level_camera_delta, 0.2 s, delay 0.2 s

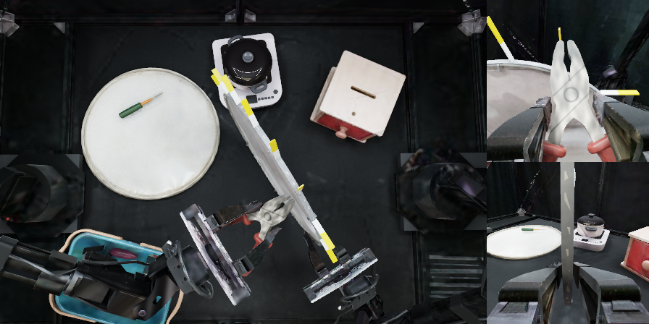R 147 708 -81, -53 15 84, 84 -2 53, 10. L 38 520 -41, 84 -2 54, 53 -14 -83, 35. Camera 857, 1 100 9, 100 -1 0

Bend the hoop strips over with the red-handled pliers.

R500500500500500500490 L496499504497500500465
